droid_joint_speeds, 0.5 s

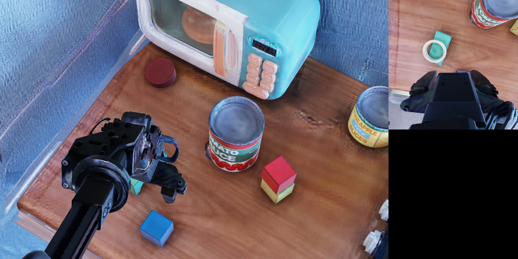R joints 21 8 26 -3 46 11, 299 111 85, 14 2 -99, 21 -98 1, 51. Camera 94 -88 781, 37 24 -89, 55 -84 0

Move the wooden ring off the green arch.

[0.07, 0.20, -0.29, 0.03, 0.14, -0.15, 0.00]
